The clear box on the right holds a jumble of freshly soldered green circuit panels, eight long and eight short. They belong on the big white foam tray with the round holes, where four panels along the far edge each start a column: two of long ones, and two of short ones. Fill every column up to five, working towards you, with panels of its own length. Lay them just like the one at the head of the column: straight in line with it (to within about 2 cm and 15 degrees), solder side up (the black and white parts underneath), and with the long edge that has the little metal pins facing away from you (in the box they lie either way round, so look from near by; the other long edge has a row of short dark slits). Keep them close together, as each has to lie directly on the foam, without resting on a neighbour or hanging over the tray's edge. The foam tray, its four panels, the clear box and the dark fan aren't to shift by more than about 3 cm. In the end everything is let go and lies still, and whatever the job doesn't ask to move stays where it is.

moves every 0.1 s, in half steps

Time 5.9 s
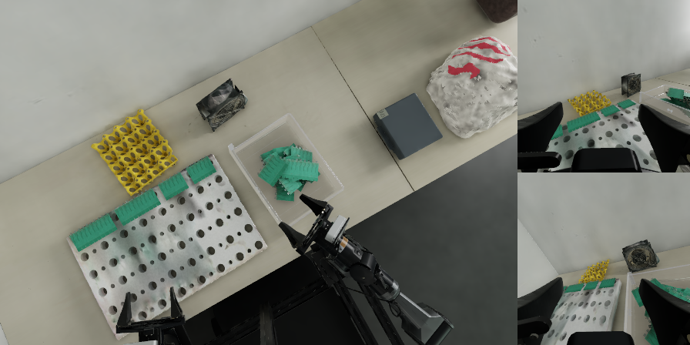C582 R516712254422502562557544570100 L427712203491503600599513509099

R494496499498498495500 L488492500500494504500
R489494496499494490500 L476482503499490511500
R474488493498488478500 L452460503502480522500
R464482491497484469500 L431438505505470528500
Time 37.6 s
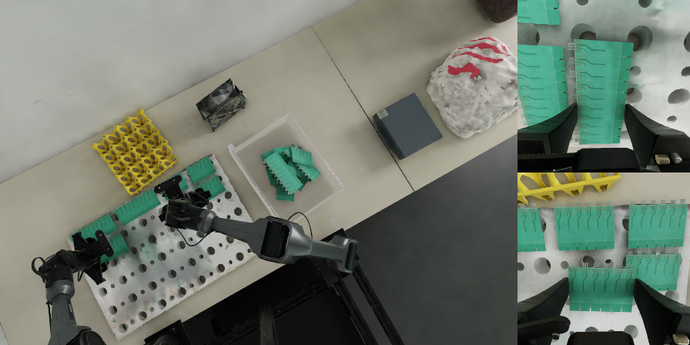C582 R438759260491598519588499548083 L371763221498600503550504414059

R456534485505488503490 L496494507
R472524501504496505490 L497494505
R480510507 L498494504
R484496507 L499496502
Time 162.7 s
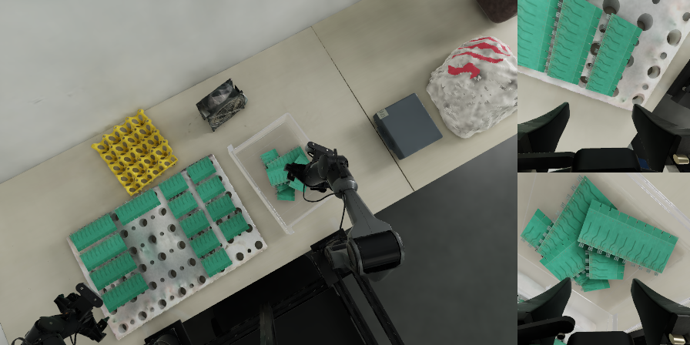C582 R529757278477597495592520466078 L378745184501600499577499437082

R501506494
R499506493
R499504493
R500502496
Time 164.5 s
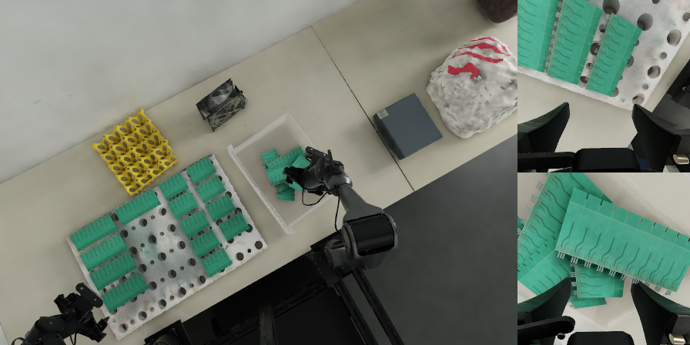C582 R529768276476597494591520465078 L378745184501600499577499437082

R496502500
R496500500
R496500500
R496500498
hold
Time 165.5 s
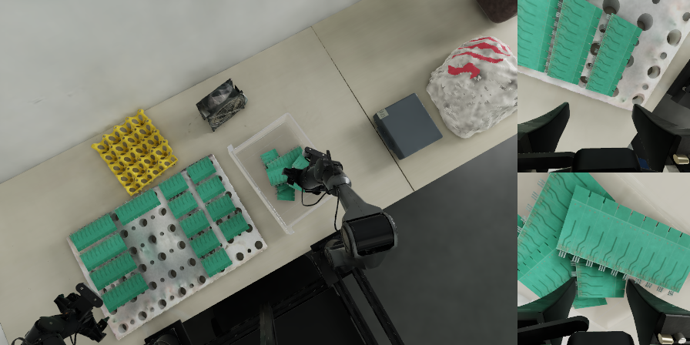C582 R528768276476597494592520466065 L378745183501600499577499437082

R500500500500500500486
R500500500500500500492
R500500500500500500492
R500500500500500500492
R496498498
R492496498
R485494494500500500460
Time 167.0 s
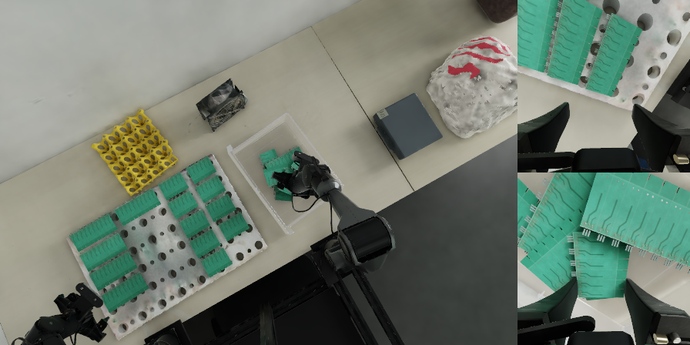C582 R520767273477597494591520465059 L378745183501600499577499437082

R493494501
R496494503
R498494504
R498494504
R498494504
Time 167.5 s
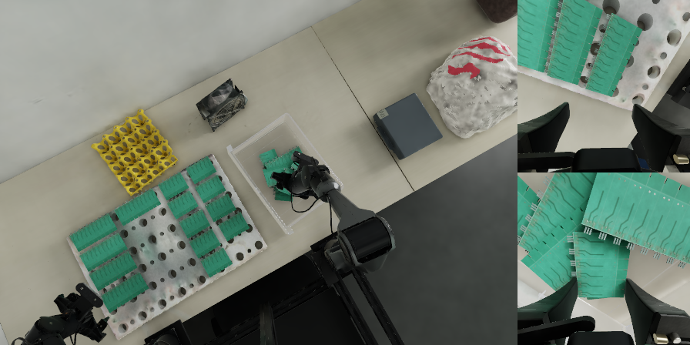C582 R519766273477597494591520465059 L378745183501600499577499437082

R498494504
R498494504
R498496504
R501496503
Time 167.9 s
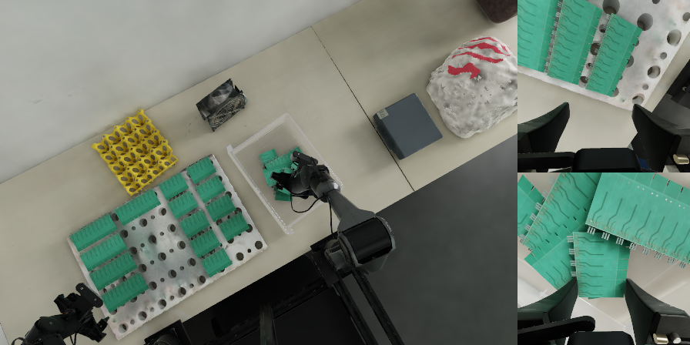C582 R519766273477597494592520466059 L378745183501600499577499437082

hold
hold
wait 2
R496498495502494501490
R491494491502488501490
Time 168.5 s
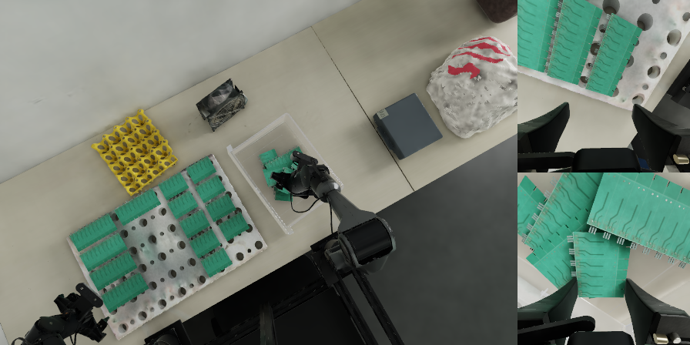C582 R519765273476597495592520467059 L378745183501600499577499437082

R483490493504472502490
R475488495506460501490
R473492508508450502490
R473496515508446502490
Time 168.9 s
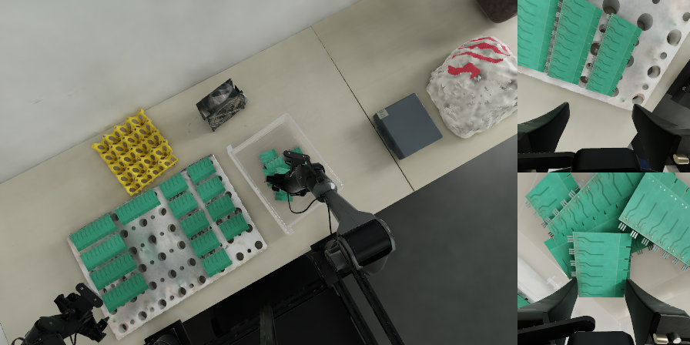C582 R515763273476597494596523487059 L378745183501600499577499437082

R480506516506452501490
R485512510504458500490
R492516502503474499490
R496514498500486500490
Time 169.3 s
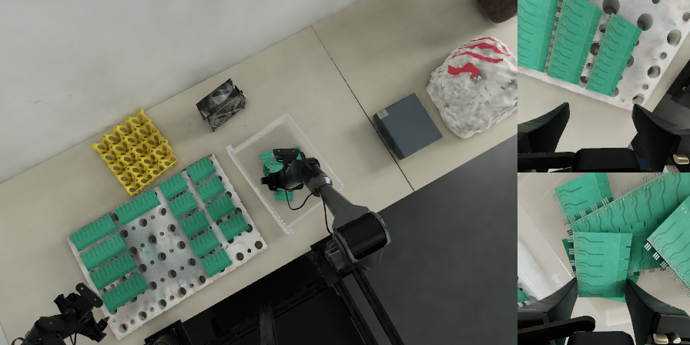C582 R512763275477597492597524507059 L378745183501600499577499437082

R499512497498494499514
R499510497498498499512
R500508500498498499509
R498508499
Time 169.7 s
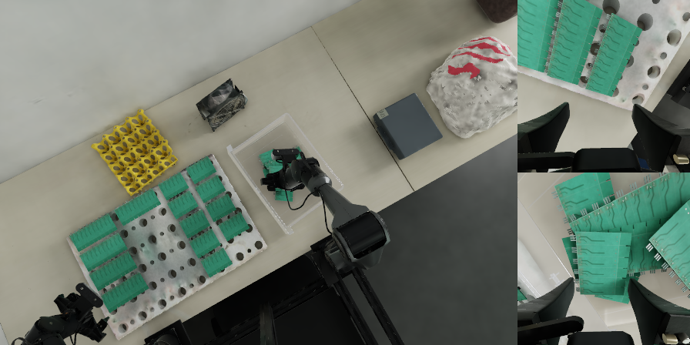C582 R512764275477597492597524509070 L378745183501600499577499437082

R498508499
R500506500
R504488500
R508470502
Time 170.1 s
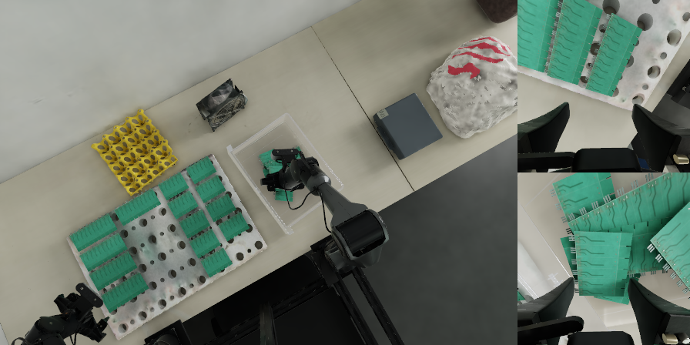C582 R512764275477597491597524510070 L378745183501600499577499437082

R509464505505480503510
R509464509511462504510
R505474512518434505514
R502482513523416508510
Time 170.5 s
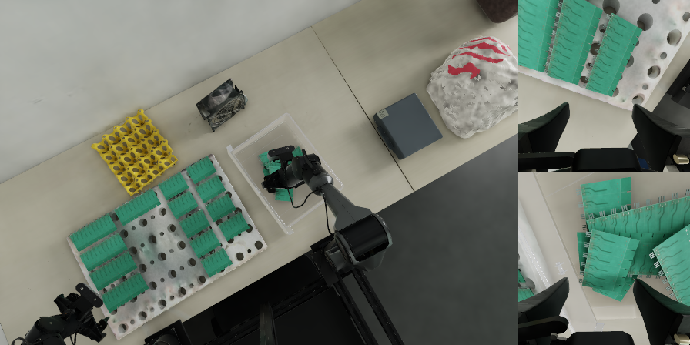C582 R512760276477597491590525535086 L378745183501600499577499437082

R501488514525404509515
R501492514527400508511
R500494516527400508505
R499498513526400507500
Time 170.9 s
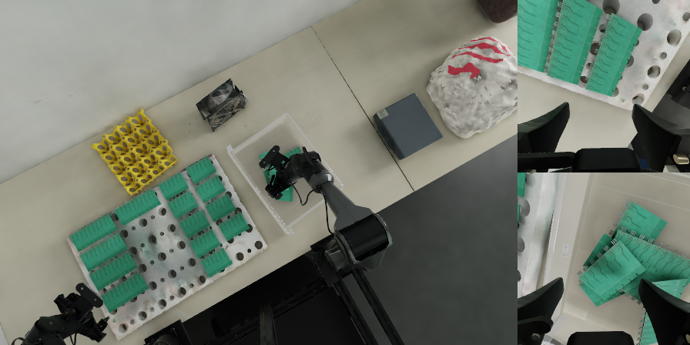C582 R512759278477597492555520581098 L378745183501600499577499437082

R499500513524406506500
R500500512521410507500
R501500510519424506500
R501500510515436506500
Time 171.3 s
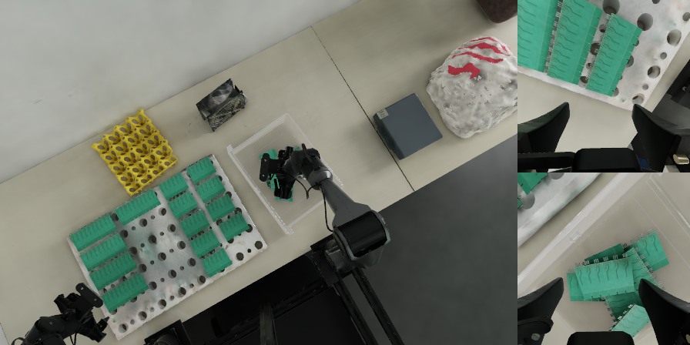C582 R512759280477597493508509599098 L378745183501600499577499437082

R501500507511454504500
R500500504507466504500
R501500503504482502500
R502500501501494503500
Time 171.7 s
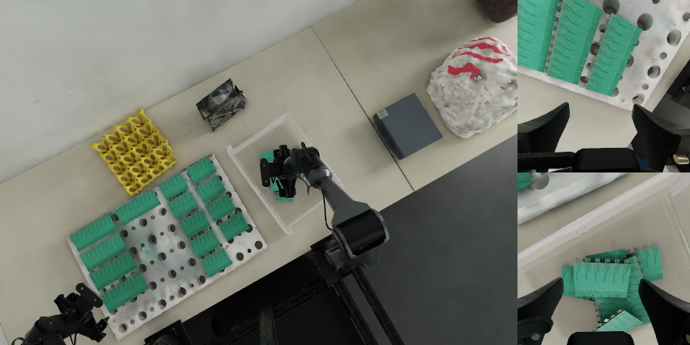C582 R512759281477597493488504599098 L378745183501600499577499437082

hold
hold
hold
hold
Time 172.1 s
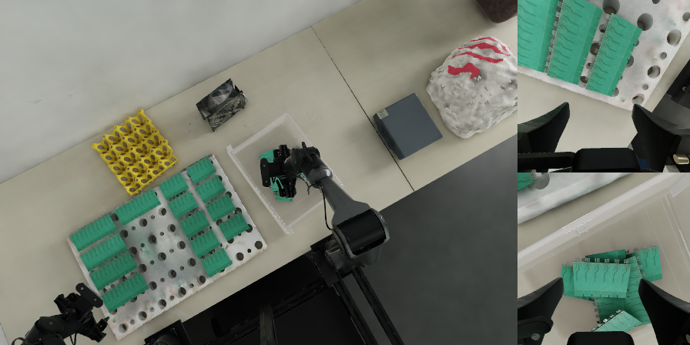C582 R512759281476597493488504599098 L378745183501600499577499437082

hold
hold
hold
hold
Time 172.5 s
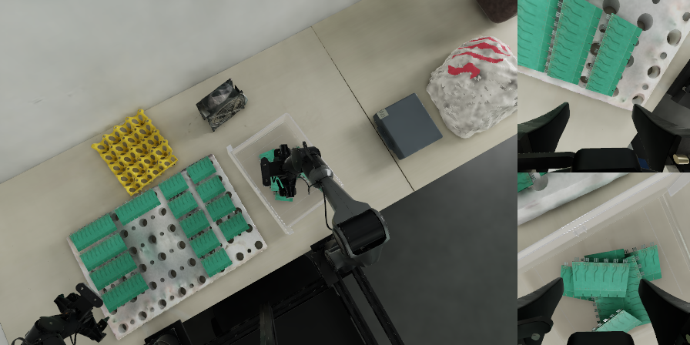C582 R512759282475597493489504599098 L378745183501600499577499437082

hold
R500508496500498491500
R503516495500498484500
R500528496502498480500
R497534501503498481500
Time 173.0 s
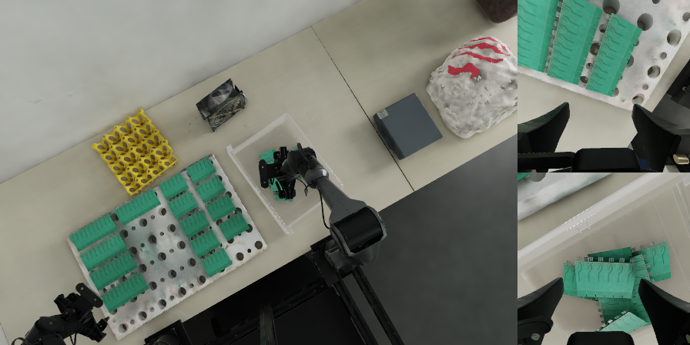C582 R512762280483598491489507599098 L378745183501600499577499437082

R493528505506498489500
R492520510507498495500
R493510508
R495506504
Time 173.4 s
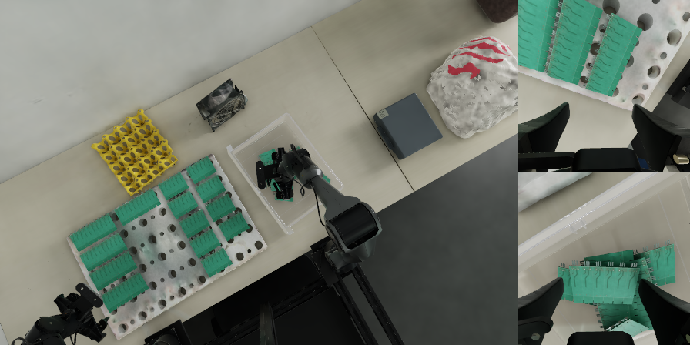C582 R512764280485599493489506599098 L378745183501600499577499437082

R498504504
R499504502
R499504502
R499504502
hold
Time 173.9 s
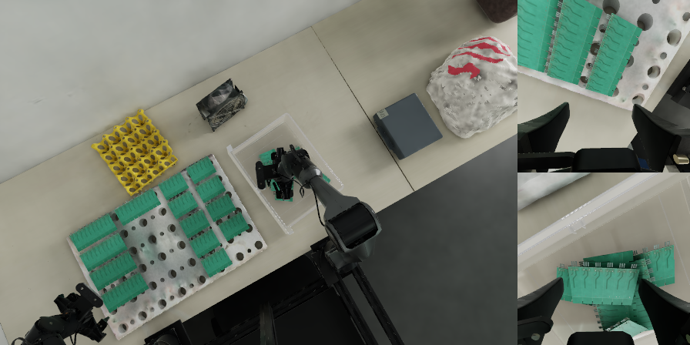C582 R511765280486599494488505599098 L378745183501600499577499437082

hold
hold
hold
hold
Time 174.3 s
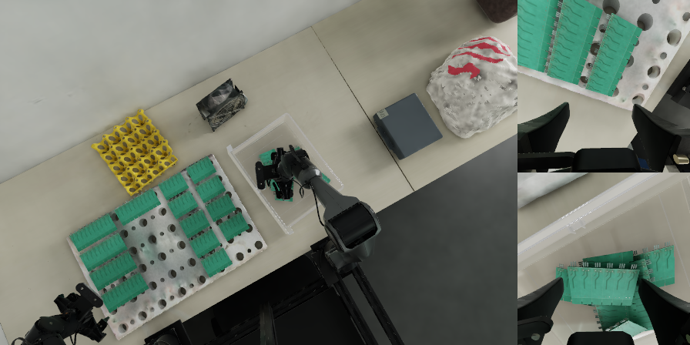C582 R511765281486599494488505599098 L378745183501600499577499437082

R500500500500500500476
R500500500500500500476
R500500500500500500488
R500500500500500500492
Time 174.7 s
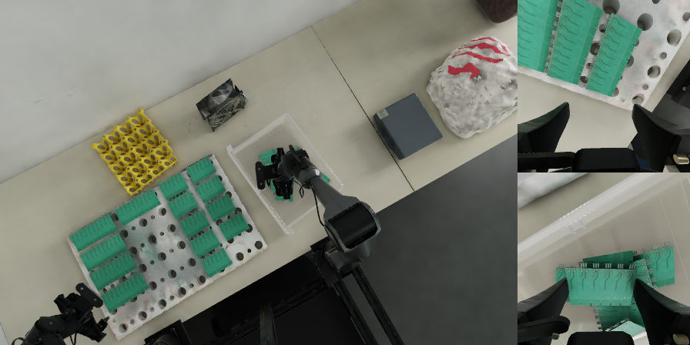C582 R511765281486599494488504599083 L378745183501600499577499437082

R500500500500500500492
R500500500500500500492
R504488502
R507478504
R509446505
R511416506499500502460
R483414481496520498490
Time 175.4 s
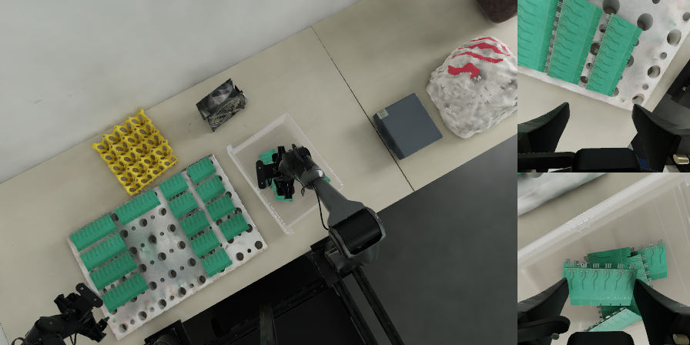C582 R512758280487599493488505599083 L378745183501600499577499437082

R457426454492540493490
R437452431490554490490
R431468423491560488490
R431480419493562487490
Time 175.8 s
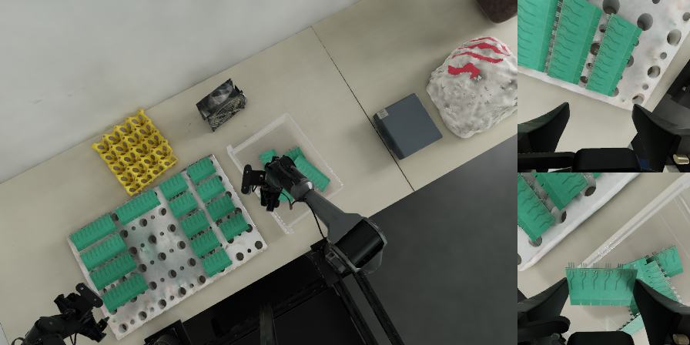C582 R502752269492599490517511598083 L378745183501600499577499437082

R434486416496564486490
R441488413500564488490
R444490410501564489490
R451492407502564492490
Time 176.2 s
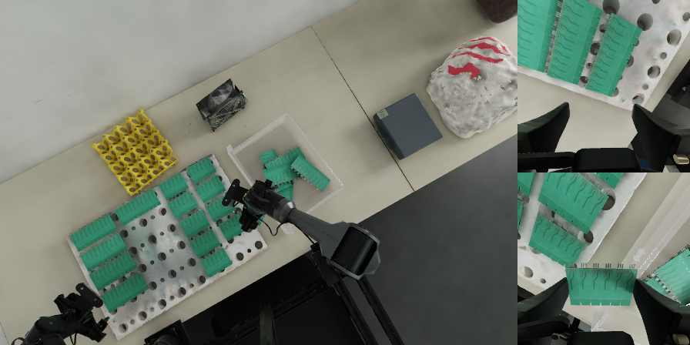C582 R493752253498600491550509586083 L378745183501600499577499437082

R455494404502564492490
R461500401504564493490
R467506398506564494490
R473520408505556496490
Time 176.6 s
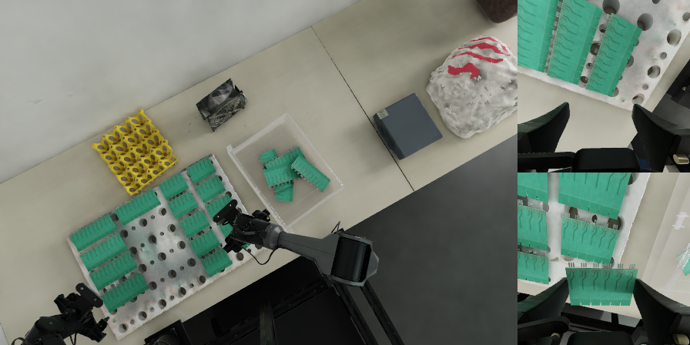C582 R487753235501600494577503564083 L378745183501600499577499437082

R482532417504546497490
R487546445503528499490
R490552469503514499490
R491542491
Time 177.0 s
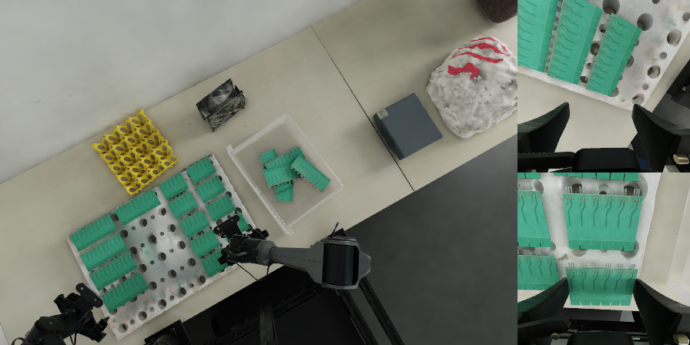C582 R485761226502600495586500551083 L378745183501600499577499437082

R493528501
R495512502
R496504503
hold
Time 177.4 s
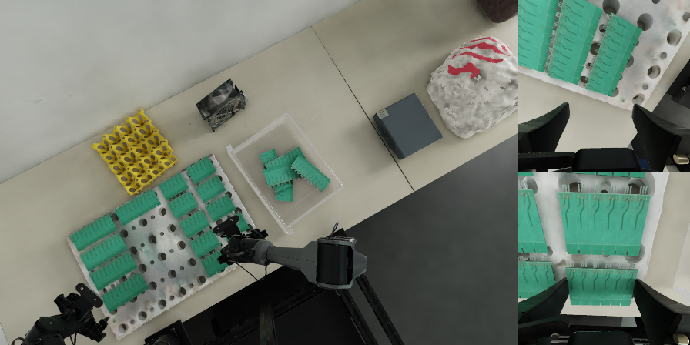C582 R484763226502600496586500551083 L378745183501600499577499437082

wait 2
R498504504503498499490
R497508505504498497490
R497506505
R496502503
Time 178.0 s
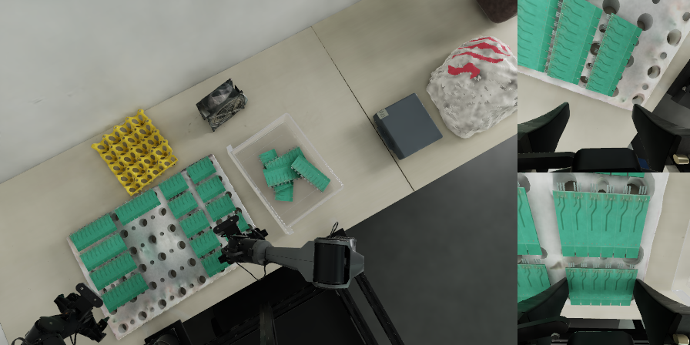C582 R485765227504600497585498552083 L378745183501600499577499437082

R493498501
R493498501
R493498501501500503514
R493496501501500503510
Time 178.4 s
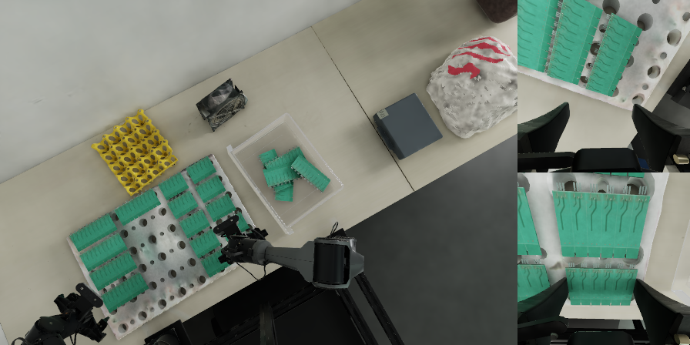C582 R485765227504600497585498552088 L378745183501600499577499437082

R493498501501500503507
R496498500
R496498500
hold
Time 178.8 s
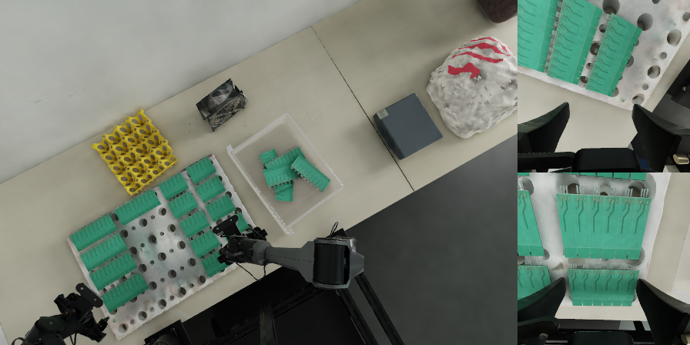C582 R484765227503600498585499552092 L378745183501600499577499437082

R499484502
R501470503
R508450523500510500500
R515432540498518499500
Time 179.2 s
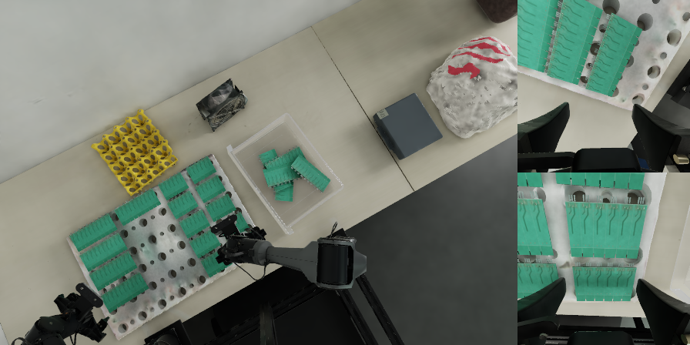C582 R483760228502600498586500550092 L378745183501600499577499437082

R521442573497548501500
R526460594496572500500
R530476603495590502495
R534482601494596503495
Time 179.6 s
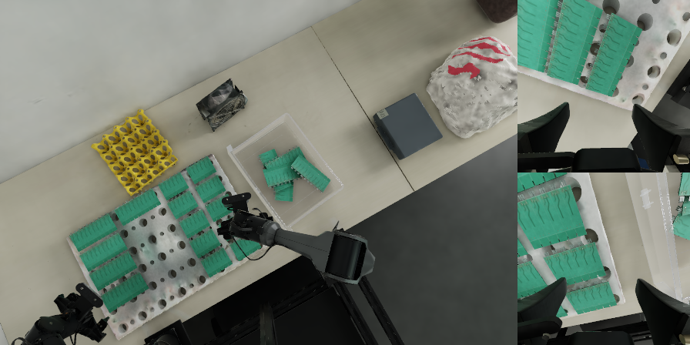C582 R487755244500600497599500514089 L378745183501600499577499437082

R537484595493598505492
R540486593493598505494
R546488591493598505492
R550490591494598506495
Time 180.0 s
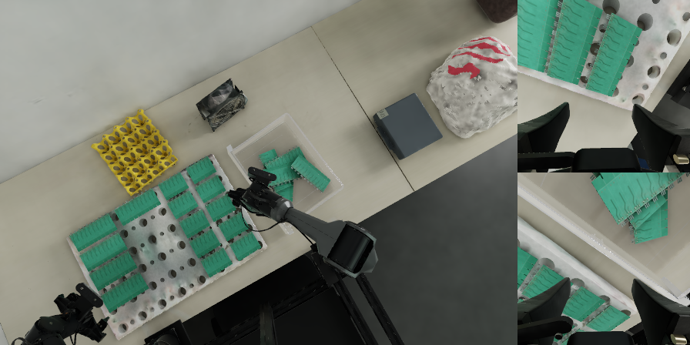C582 R493754261497600496592501460079 L378745183501600499577499437082

R556490590493596508500
R558492589495596509500
R560498581495590509500
R561502575495584509500
